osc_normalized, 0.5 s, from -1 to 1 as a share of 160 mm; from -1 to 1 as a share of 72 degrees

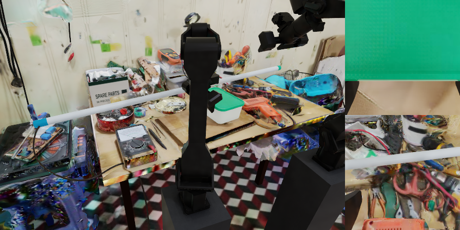R 356 -228 277, 77 0 -64, 1 -100 1, 86. L 345 42 78, 7 -36 -93, -98 -19 0, 86. Camera -321 391 473, 82 -26 -51, -31 -95 0

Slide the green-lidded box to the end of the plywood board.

[0.000, 0.000, 0.000, 0.000, 0.000, 0.000, -1.00, -0.030, -0.187, 0.001, -0.001, 0.003, -0.018, -1.00]
